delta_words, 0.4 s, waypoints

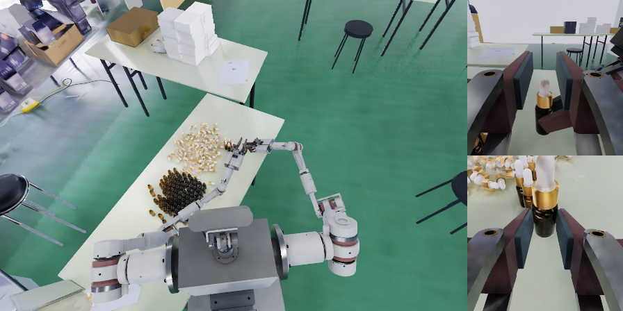R 50 1252 869, -70 58 42, 52 0 86, 22. L 29 1180 854, 36 0 93, 93 0 -36, 22. Camera 1334, -2 84 54, 100 2 0

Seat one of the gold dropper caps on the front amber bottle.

R down 24 near 1 ccw 1 close 8 L left 11 down 6 near 22 tipnear 5 ccw 5 tipleft 1 open 14
